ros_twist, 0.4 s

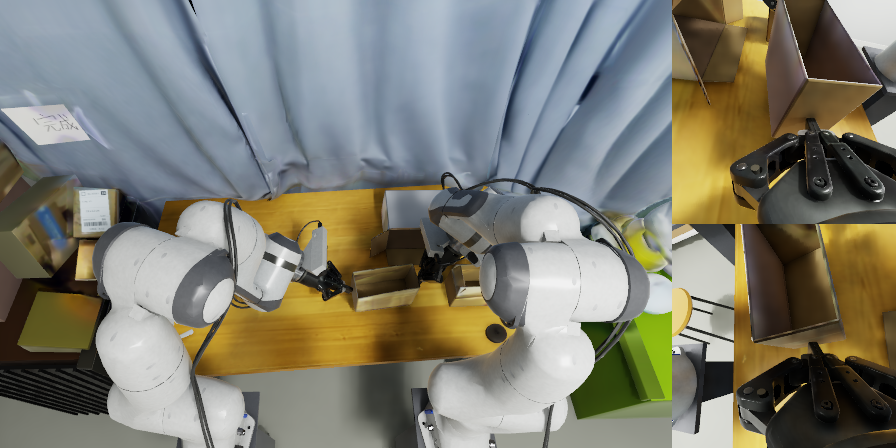R 352 -242 101, -29 50 -82, 94 -1 -34, 0. L 331 -40 97, -14 -79 -60, -98 2 20, 0. Camera -134 10 1202, 53 -2 -85, -2 -100 0

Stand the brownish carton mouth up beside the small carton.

right_twist: {linear: {x: 0.008, y: 0.000, z: -0.025}, angular: {x: -0.01, y: 0.12, z: 0.00}}
right_gripper: {position: 0.000}
left_twist: {linear: {x: 0.008, y: 0.000, z: -0.025}, angular: {x: 0.00, y: 0.12, z: 0.00}}
left_gripper: {position: 0.000}
